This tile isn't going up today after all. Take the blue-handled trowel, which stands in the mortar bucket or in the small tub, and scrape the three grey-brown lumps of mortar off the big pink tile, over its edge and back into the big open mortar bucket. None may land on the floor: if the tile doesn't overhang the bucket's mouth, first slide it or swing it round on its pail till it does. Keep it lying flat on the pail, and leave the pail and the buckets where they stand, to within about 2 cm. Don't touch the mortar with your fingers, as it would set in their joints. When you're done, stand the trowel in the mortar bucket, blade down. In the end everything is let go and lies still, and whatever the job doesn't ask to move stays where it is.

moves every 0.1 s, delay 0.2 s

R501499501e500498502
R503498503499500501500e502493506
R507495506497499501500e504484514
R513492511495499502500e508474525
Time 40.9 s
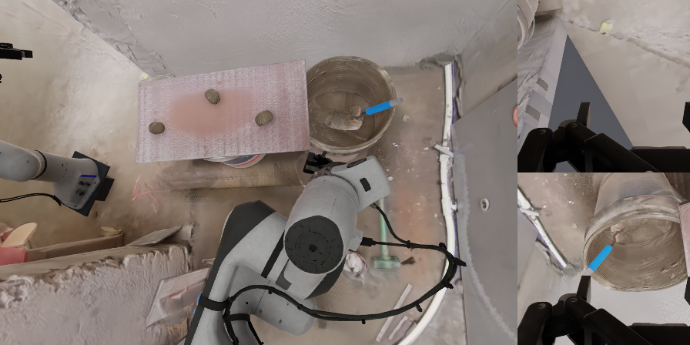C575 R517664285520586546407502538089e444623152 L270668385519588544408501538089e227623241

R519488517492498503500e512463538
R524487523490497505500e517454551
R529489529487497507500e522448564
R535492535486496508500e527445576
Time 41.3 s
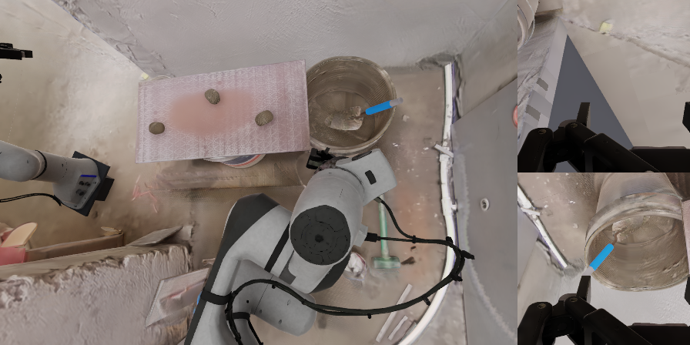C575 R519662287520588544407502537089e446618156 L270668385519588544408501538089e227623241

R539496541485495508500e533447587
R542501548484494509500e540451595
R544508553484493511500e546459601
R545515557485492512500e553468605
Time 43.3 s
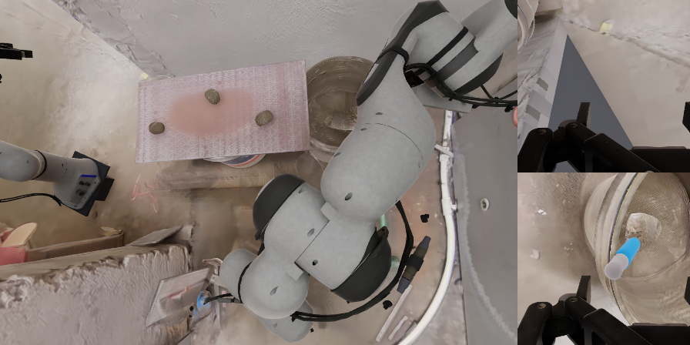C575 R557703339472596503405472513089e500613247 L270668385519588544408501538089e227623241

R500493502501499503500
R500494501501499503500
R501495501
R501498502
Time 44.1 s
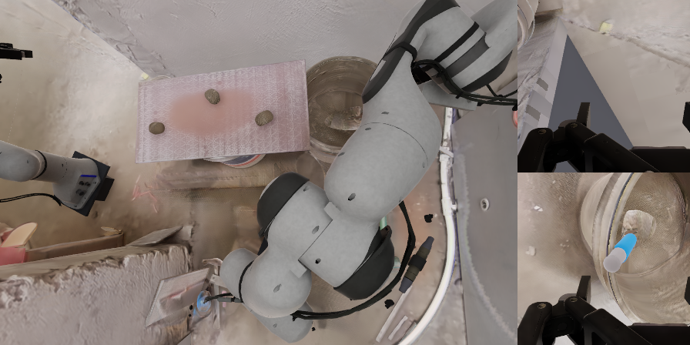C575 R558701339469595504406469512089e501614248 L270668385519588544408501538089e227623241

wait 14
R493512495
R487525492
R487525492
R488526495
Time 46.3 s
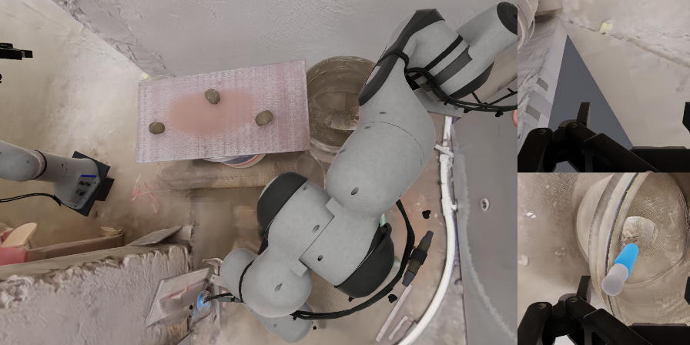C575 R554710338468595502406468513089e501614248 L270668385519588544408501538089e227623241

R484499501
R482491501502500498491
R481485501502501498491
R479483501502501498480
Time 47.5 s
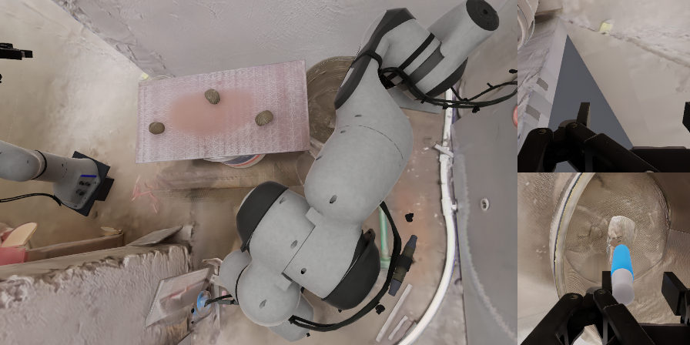C575 R542706340469595503406468511049e495609244 L270668385519588544408501538089e227623241

R490507501
R489507501
R489507501
R489507501501502499490
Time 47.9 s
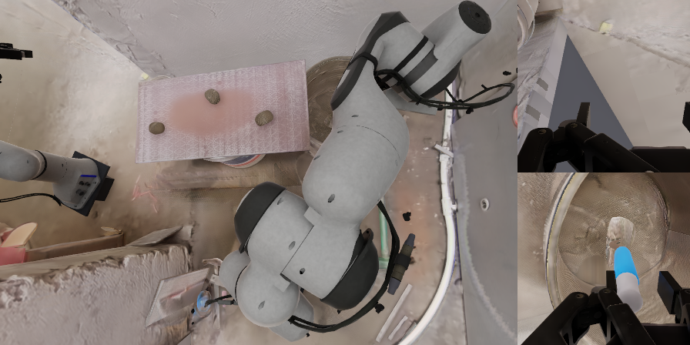C575 R540707340469595503406469511046e494609244 L270668385519588544408501538089e227623241

R490507500500502500490
R491507500500501500491
R491507500
R491507500
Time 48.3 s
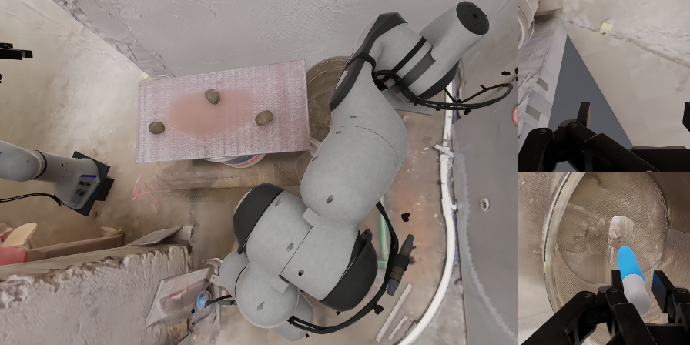C575 R540707340469595503406469511036e494609244 L270668385519588544408501538089e227623241

R491507500
R491507500
R492507499
R493507499
R494507499
R498504500500501499465
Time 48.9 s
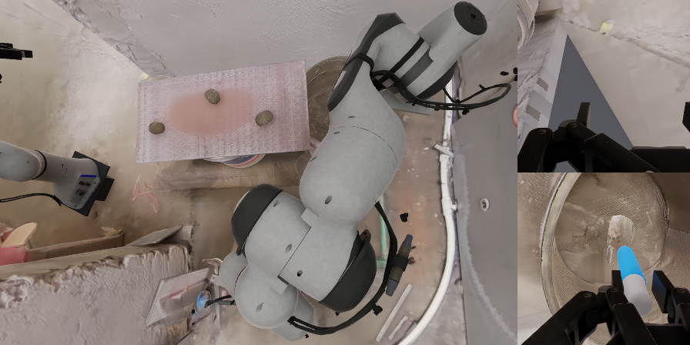C575 R539708340469595503406469511035e493608244 L270668385519588544408501538089e227623241

R504498501501501499465
R506495501501501499467
R505494500501501499476
R504494500501500499477
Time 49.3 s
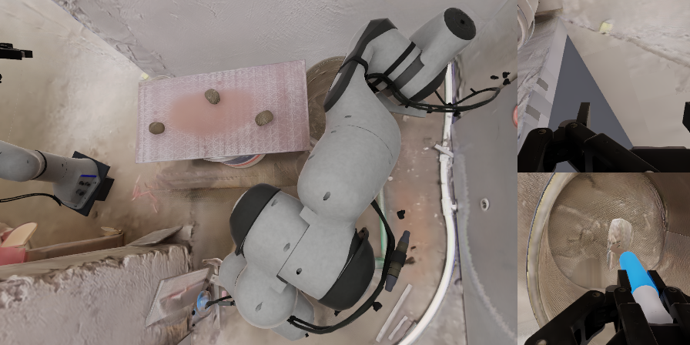C575 R536711340469595503406469512023e493608244 L270668385519588544408501538089e227623241

R503494501501500499477
R502495500
R501496500
hold
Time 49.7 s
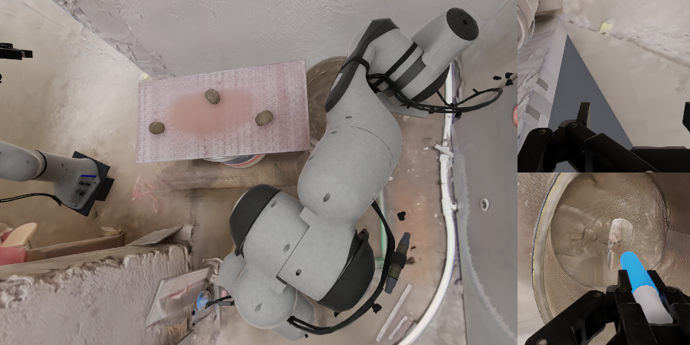C575 R537710340469595504406469512023e493608243 L270668385519588544408501538089e227623241

hold
hold
hold
hold
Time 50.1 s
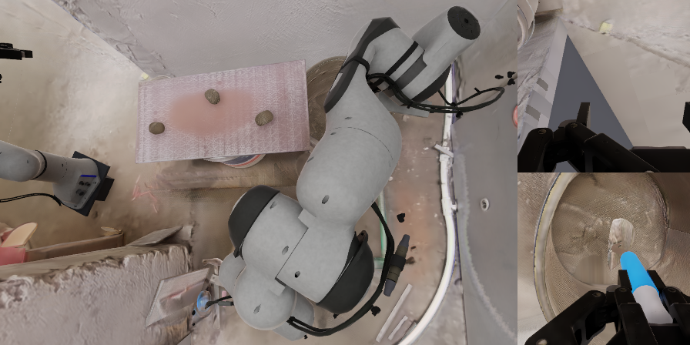C575 R538709340470595504406469512023e492608243 L270668385519588544408501538089e227623241

hold
R497489500
R495476501
R486458498501498497490
R477444495503496493490
R470435491504495489490
R466433485504494487490
R464435481504494486490
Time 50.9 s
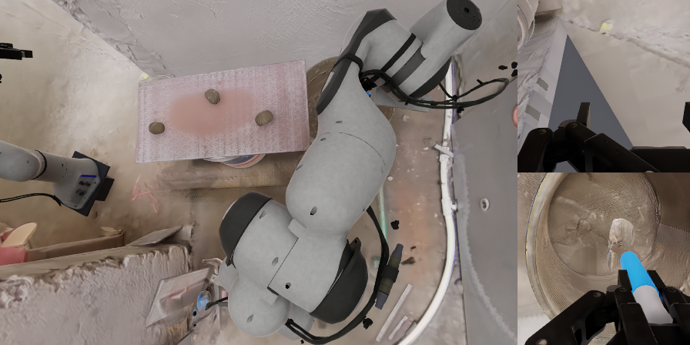C575 R534699341472596507404472509023e488605239 L270668385519588544408501538089e227623241

R466438479505494485490
R470441479505495486490
R473442480504496486490
R476442481504496486490
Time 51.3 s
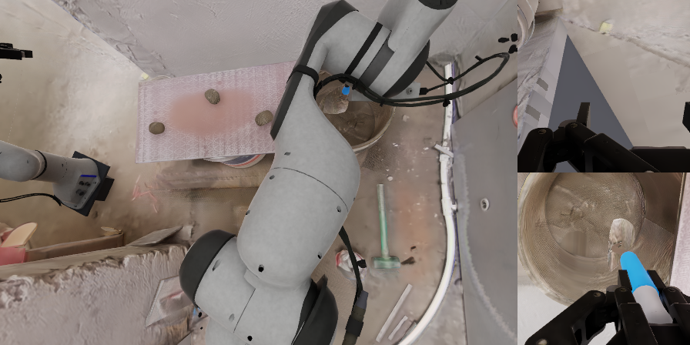C575 R524678339483598512401483501023e478599226 L270668385519588544408501538089e227623241

R477442482504496486490
R477442483504496486490
R477441483504496486490
R477441484504496486490
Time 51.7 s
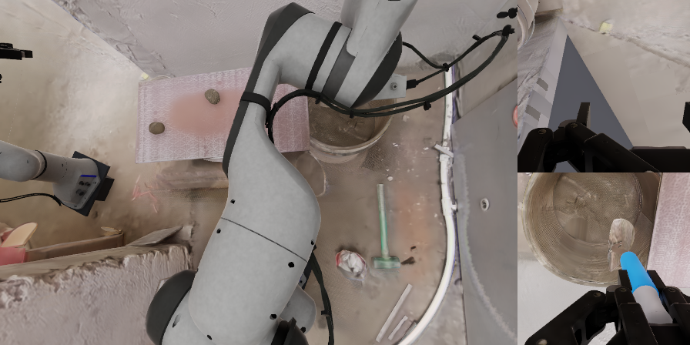C575 R515660335494598519400495495023e469596213 L270668385519588544408501538089e227623241

R478441485504496486490
R472457486502497490490
R466472487500499493490
R461485488499500496490
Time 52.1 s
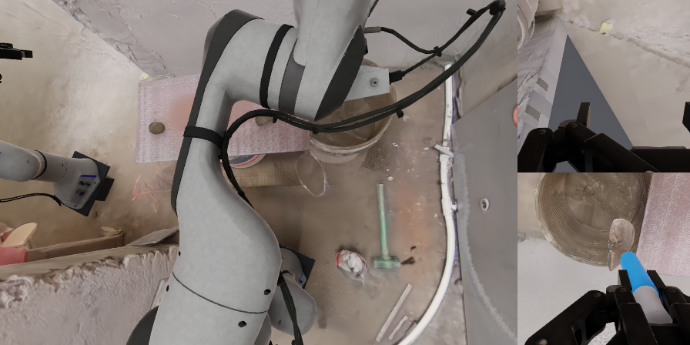C575 R507642331504597525401507490023e463596203 L270668385519588544408501538089e227623241

R472494492498501496490
R471497491498501497490
R469497490498502497490
R463496489498502497490
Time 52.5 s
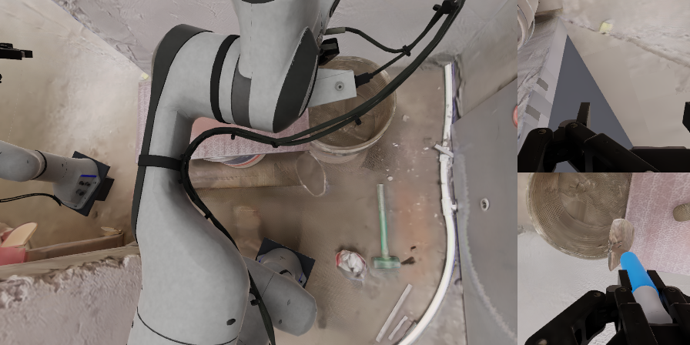C575 R494636328506596526401510488023e459597197 L270668385519588544408501538089e227623241

R471495491499501497490
R468494490
R467494490
R461494489
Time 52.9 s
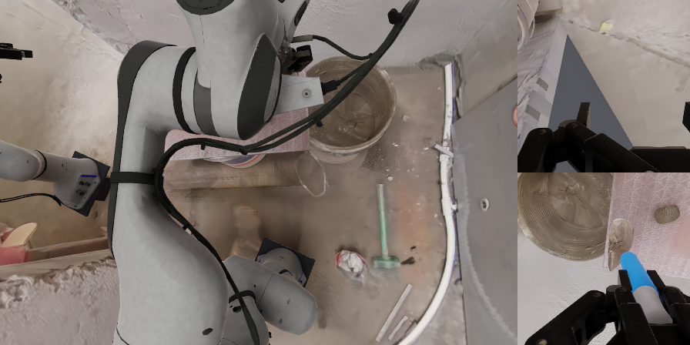C575 R484636325507597525401510488023e456598193 L270668385519588544408501538089e227623241

R468495491
R466495491
R464495491
R461495491
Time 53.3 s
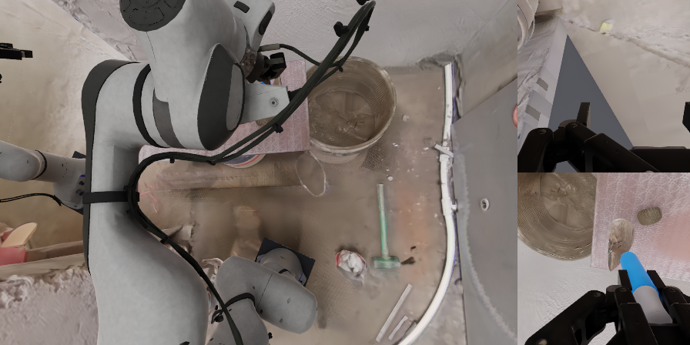C575 R473634322509596525401512488023e454599189 L270668385519588544408501538089e227623241

R467495493
R470495493
R475495494
R478496496
